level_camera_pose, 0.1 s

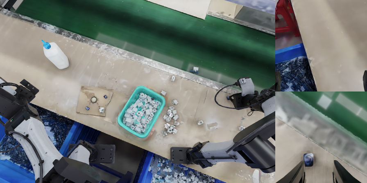R 467 779 214, -6 90 43, 97 -4 22, 34. L -482 631 188, -62 58 53, 65 0 76, 97. Camera 814, 0 96 30, 100 0 0
R617695303494590543597496522034 L380658297438558553565500576097

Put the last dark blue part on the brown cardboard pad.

R614699303490591540597501523034 L380658297438558553565500576098
